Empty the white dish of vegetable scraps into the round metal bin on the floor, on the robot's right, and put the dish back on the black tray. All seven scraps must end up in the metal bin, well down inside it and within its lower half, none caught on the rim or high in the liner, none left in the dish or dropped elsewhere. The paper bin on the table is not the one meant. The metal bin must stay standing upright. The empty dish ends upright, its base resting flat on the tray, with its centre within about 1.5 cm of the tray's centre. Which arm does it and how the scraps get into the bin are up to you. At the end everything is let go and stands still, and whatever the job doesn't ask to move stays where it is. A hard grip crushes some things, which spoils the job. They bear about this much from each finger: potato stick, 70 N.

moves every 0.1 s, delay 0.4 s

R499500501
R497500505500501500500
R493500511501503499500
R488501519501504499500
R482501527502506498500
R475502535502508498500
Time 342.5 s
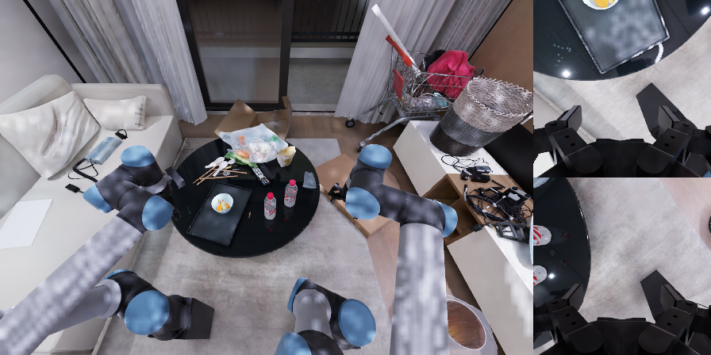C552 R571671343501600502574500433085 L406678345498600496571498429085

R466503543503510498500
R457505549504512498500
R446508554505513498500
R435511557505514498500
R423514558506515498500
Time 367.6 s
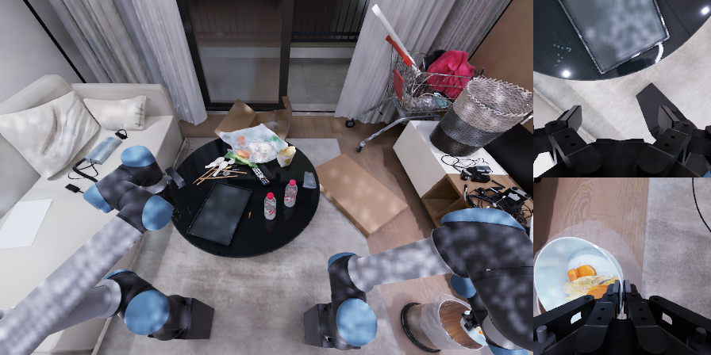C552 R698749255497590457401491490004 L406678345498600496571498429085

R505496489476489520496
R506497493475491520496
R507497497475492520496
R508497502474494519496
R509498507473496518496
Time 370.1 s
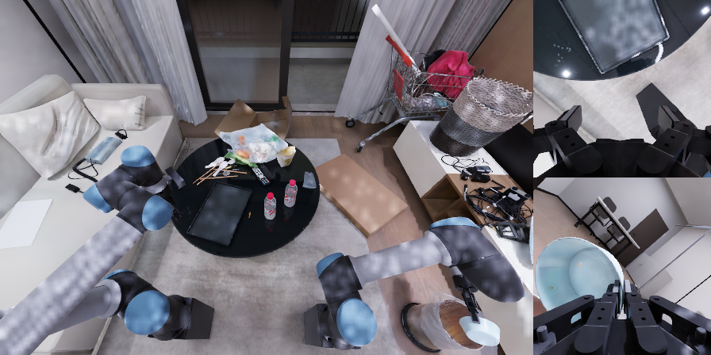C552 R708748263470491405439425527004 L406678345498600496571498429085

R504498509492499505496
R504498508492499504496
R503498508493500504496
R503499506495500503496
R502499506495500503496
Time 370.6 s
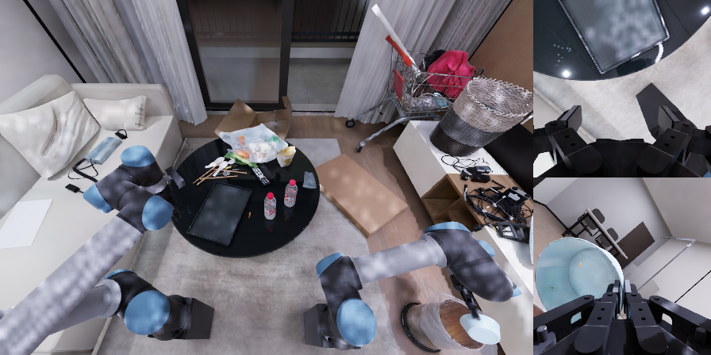C552 R709748265471480407443425534004 L406678345498600496571498429085

R502499505495500502496
R502499506495500502496
R502499506495500502496
R503499506495500502496
R503499506495499503496
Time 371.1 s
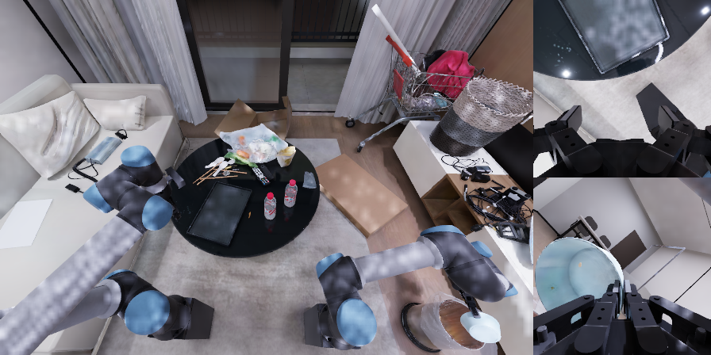C552 R710748267472472408446425539004 L406678345498600496571498429085

R503499505495499503496
R502499505496499502496
R502499505496500502496
R502499505496500502496
R502499505496500502496
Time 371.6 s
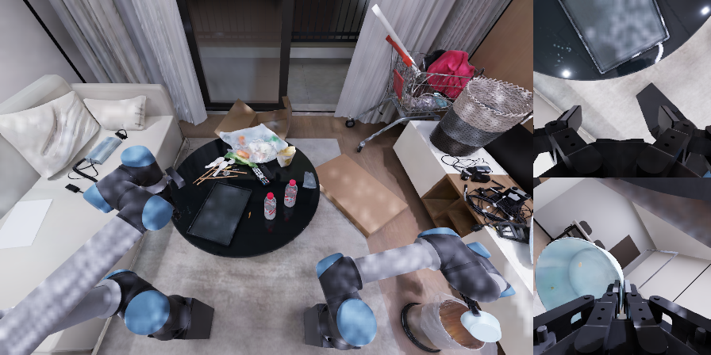C552 R711747268472467410448426543004 L406678345498600496571498429085

R502499505496500502496
R501499504497500502496
R501499503
R500500502
hold
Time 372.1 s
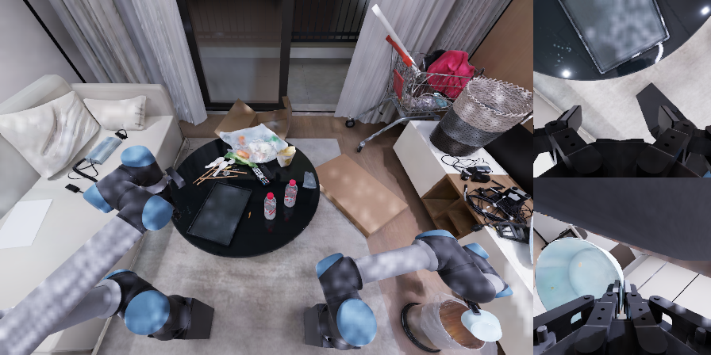C552 R711747269473463411450427546004 L406678345498600496571498429085

hold
hold
hold
hold
hold
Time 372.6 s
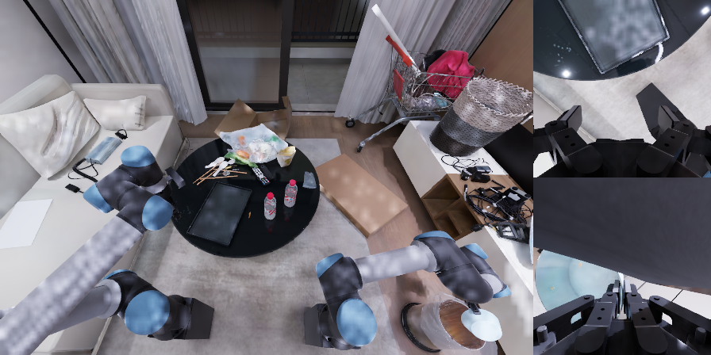C552 R711747269474461412451427547004 L406678345498600496571498429085

hold
R494495504503500499496
R487490508506500497496
R475479515511499495496
R465470521515499493496
R454461528519499491496
R445454533523499490496
R439450536525499489496
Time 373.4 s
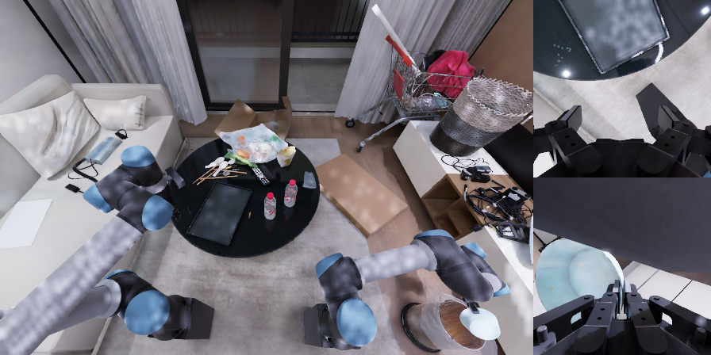C552 R709746271473464411450426545004 L406678345498600496571498429085

R452460529520499491496
R450459529521499491496
R449458531522499490496
R443454534524499489496
R439450537526499488496
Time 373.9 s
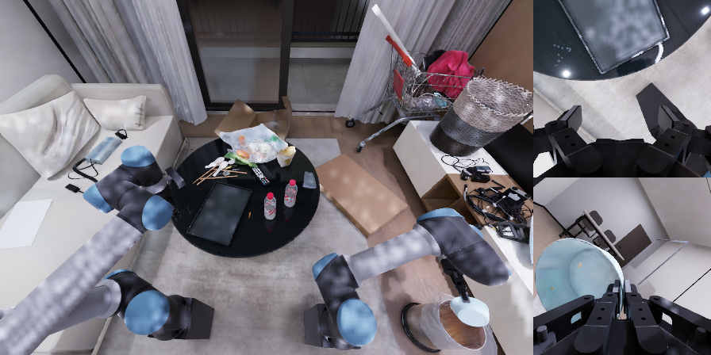C552 R695734280471486405442424529004 L406678345498600496571498429085

R452461529520499491496
R450460530521499491496
R449459531521499491496
R443454535523499490496
R439450538525499489496
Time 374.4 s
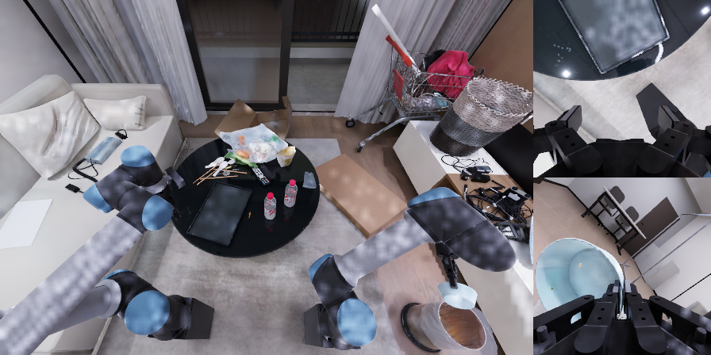C552 R680722291472511405433427512004 L406678345498600496571498429085

R452461530520499491496
R450460531521499491496
R448459532522499490496
R443454535524499489496
R439450538526499489496
